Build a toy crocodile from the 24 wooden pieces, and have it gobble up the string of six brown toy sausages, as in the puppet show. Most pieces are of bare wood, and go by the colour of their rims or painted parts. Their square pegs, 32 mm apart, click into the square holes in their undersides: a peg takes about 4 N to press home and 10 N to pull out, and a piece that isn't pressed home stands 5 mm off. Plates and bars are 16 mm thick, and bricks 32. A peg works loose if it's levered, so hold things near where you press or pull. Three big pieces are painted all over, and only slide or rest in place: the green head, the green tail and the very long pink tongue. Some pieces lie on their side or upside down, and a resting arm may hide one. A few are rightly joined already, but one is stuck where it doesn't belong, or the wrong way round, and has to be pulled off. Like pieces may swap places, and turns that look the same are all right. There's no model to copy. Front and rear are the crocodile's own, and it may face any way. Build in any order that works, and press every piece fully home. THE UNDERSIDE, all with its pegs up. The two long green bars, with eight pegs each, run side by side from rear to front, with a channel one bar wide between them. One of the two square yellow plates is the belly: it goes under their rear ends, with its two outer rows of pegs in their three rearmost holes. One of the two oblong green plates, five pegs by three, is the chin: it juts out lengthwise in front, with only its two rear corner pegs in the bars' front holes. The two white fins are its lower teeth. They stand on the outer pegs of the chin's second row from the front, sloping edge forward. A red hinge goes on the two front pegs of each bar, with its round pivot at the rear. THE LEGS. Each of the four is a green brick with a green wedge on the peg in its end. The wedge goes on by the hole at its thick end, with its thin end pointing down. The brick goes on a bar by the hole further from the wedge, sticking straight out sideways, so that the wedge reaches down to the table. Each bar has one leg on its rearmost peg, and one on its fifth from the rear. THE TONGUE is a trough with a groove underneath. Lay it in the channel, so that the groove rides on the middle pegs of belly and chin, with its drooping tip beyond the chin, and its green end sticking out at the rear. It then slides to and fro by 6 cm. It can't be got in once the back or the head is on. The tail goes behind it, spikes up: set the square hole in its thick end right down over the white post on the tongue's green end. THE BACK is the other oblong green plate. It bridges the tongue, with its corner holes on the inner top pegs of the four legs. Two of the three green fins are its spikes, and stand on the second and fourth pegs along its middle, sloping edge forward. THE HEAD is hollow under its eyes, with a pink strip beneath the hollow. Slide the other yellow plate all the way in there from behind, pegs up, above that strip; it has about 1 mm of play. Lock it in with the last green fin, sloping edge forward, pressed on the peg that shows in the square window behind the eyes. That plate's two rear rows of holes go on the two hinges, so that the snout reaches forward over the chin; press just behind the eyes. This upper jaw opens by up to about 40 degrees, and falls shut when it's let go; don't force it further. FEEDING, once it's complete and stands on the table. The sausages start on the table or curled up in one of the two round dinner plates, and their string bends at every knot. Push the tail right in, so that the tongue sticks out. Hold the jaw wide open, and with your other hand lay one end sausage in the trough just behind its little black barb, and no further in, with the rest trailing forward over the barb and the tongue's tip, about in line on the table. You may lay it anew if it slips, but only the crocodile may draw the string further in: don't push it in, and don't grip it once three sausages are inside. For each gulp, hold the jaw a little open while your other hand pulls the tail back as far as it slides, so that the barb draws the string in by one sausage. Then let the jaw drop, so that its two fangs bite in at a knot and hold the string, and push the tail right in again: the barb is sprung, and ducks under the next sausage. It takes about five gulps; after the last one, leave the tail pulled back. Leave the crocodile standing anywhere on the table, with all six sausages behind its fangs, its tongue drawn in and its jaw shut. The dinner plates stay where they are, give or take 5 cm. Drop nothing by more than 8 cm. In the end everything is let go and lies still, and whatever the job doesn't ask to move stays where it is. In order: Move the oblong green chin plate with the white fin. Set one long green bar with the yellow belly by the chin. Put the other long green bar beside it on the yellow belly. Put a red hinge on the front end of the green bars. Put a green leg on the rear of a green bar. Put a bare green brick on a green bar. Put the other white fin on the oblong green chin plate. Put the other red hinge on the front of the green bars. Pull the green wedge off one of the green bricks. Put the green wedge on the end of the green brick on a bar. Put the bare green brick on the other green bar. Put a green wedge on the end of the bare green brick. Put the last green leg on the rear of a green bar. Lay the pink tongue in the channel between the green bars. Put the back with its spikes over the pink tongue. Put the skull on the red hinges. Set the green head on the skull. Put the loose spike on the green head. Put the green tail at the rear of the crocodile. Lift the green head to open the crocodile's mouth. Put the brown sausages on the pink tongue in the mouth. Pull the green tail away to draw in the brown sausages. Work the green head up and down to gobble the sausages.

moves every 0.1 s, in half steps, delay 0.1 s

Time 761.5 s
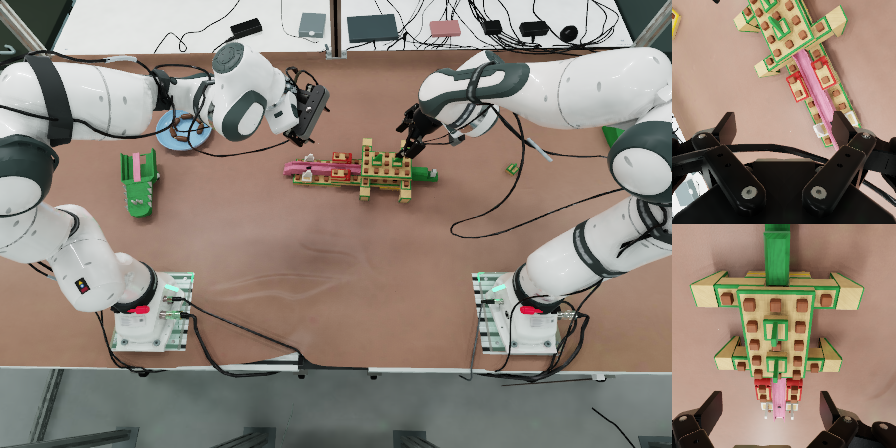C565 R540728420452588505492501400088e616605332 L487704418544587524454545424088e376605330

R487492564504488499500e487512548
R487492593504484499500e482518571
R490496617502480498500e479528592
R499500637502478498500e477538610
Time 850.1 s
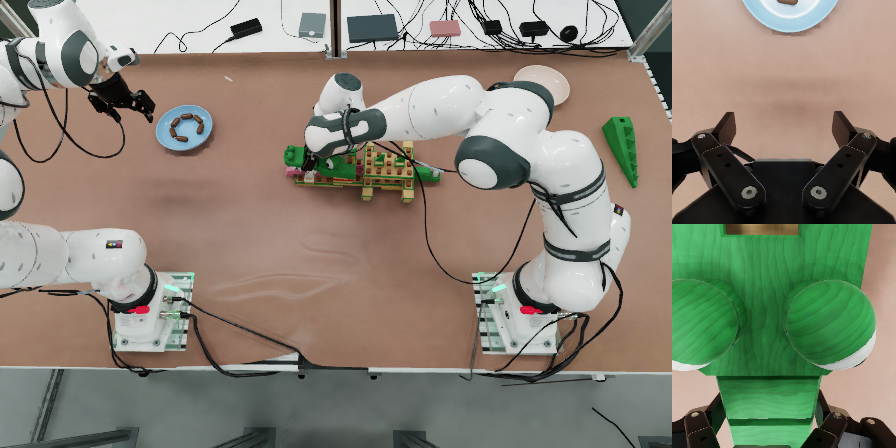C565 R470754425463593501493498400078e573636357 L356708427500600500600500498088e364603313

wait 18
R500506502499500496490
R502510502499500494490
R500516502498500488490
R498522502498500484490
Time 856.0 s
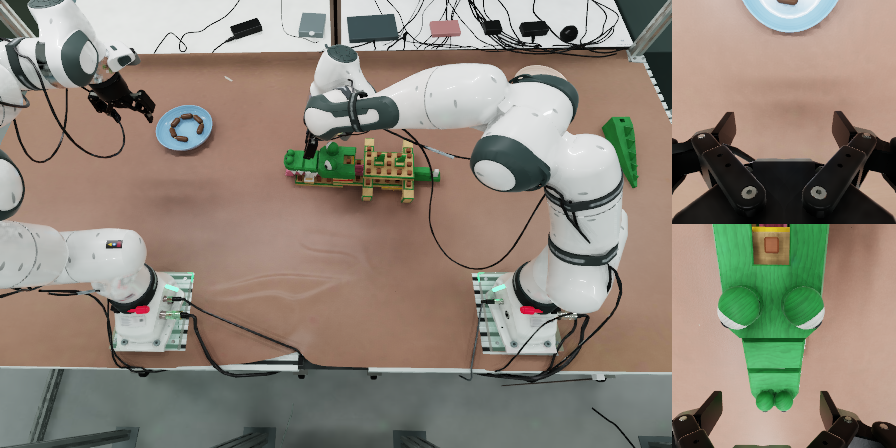C565 R474736425471596500493498400089e577629352 L356708427500600500600500498088e364603313

R496502503
R496502503
R496502503
R496502503
R496502503
R496502503
R496502503
R496502503
R496502503
R496502503
R503502508e501502504
R521504521502496498500e507500507
R553508543506494497500e518494514
R592510568507490495500e531486520
R636514588509484493500e548478525
R677514596511480490500e564468525
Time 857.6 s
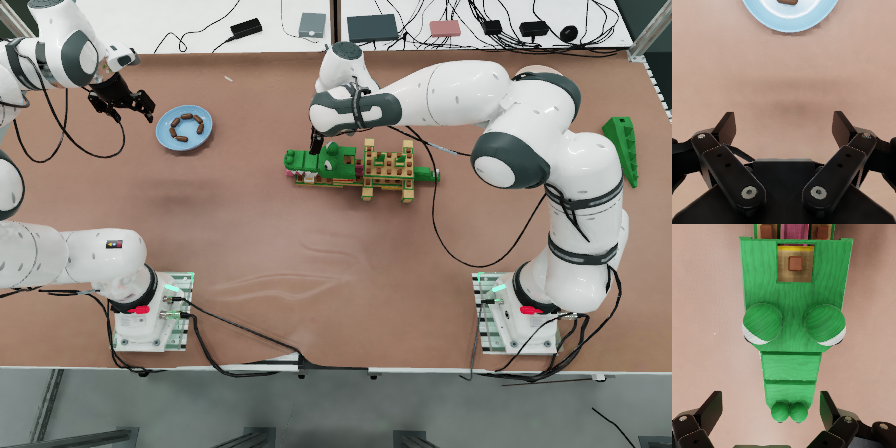C565 R482738434474597503495502400089e579628355 L356708427500600500600500498088e364603313

R712510595510476488500e580456521
R740506583510472486500e593446513
R762502568510470486500e604440503
R778502549508466485500e610436494
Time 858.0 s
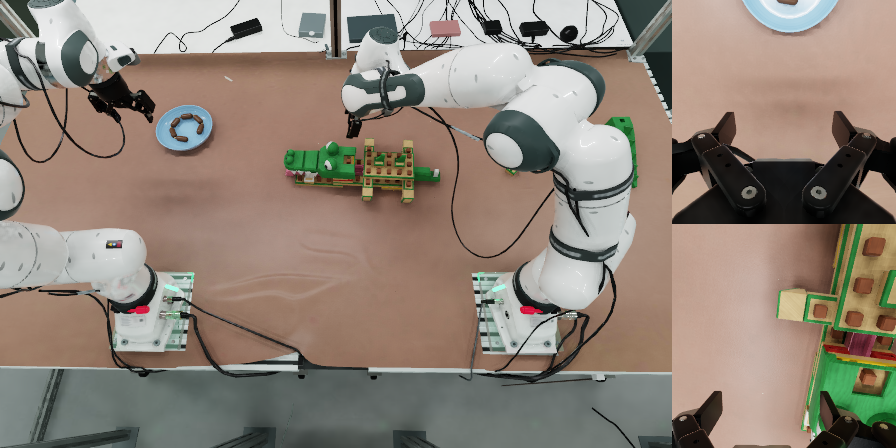C565 R515743453481598507507508401089e588625360 L356708427500600500600500498088e364603313

R700496516505474491500e585448486
R706498499505472489500e586448478
R716502485505468489500e587448471
R753508472504464487500e596446464
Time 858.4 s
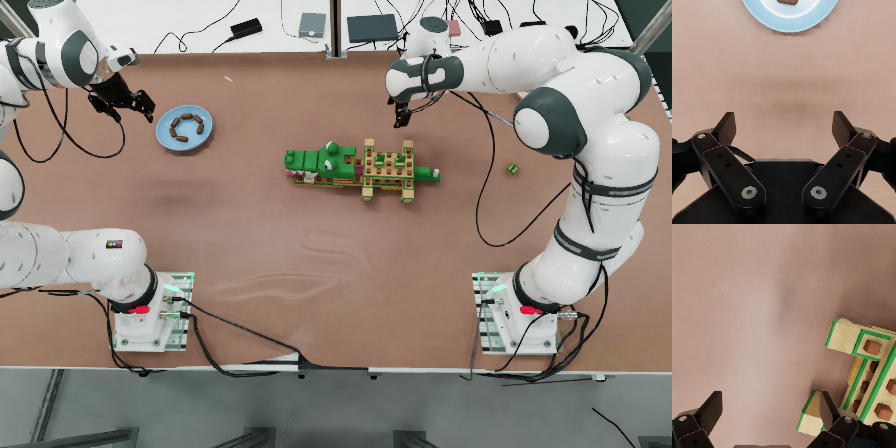C565 R549745460488599508520510403089e601620361 L356708427500600500600500498088e364603313

R779510456500462486500e605446457
R703502453501472490500e579456458
R693500436499470492500e576456449
R681500420499466494500e570458441
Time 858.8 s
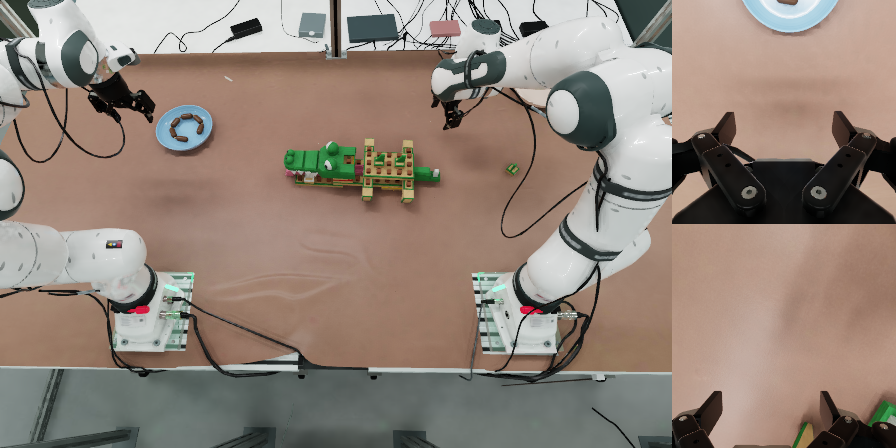C565 R587748458494600507535508407089e613615359 L356708427500600500600500498088e364603313

R696506401497462492500e571458433
R704508388495462493500e572458427
R693506378495462495500e566460422
R664504374495464497500e555464419
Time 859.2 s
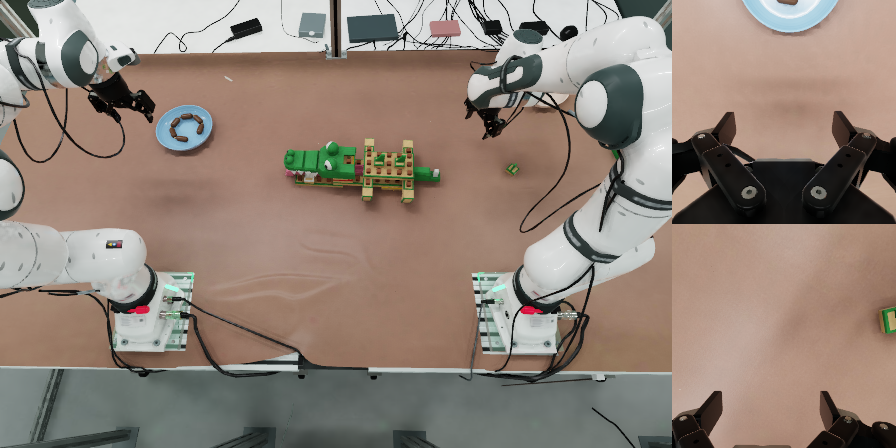C565 R618751447499600503551503414089e621611353 L356708427500600500600500498088e364603313

R632502378496468499500e543468419
R601500387498470498500e532472425
R575496400498474500500e522476430
R551494416500480500500e514480439
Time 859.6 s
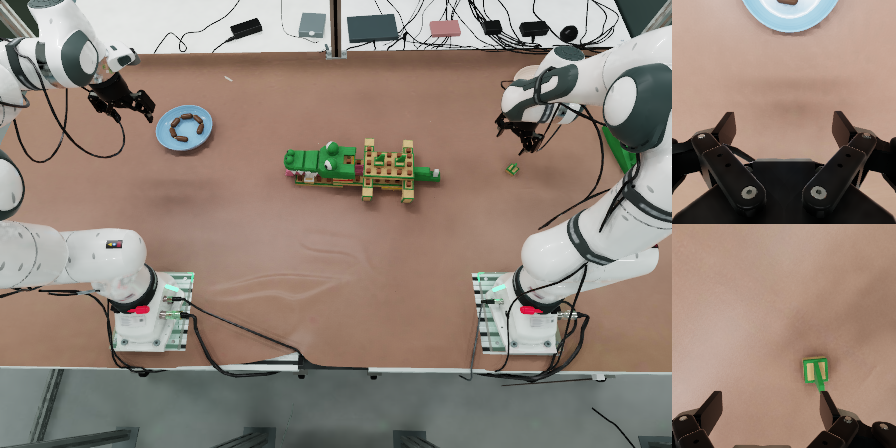C565 R638754433501600500562500422089e628608347 L356708427500600500600500498088e364603313

R529492437500484502500e509484448
R512490456500488502500e504488459
R502488469502492502500
R497488478502494502500
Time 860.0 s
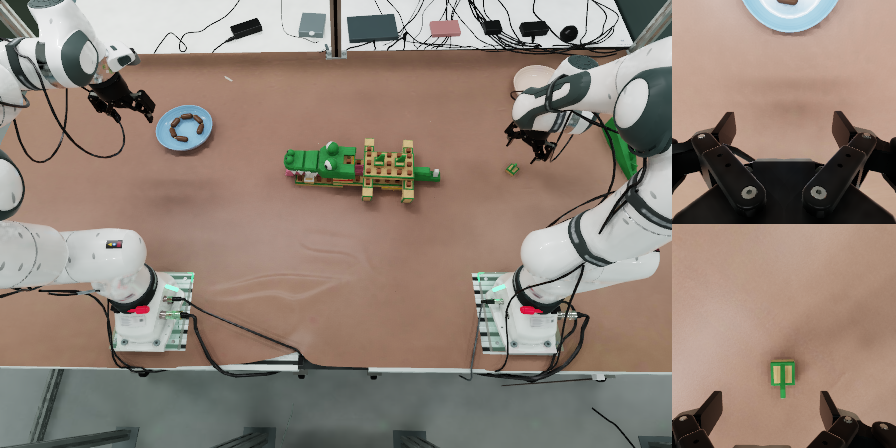C565 R642754427500600499566499425089e629607344 L356708427500600500600500498088e364603313

R497488480
R499488480
R499488480
R499488482
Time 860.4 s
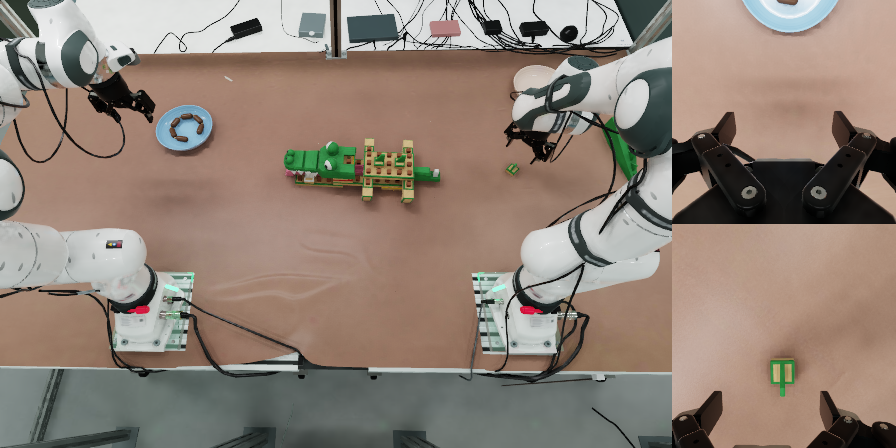C565 R642754426500600499567499426089e629607343 L356708427500600500600500498088e364603313

R500490486
R499494492
hold
hold
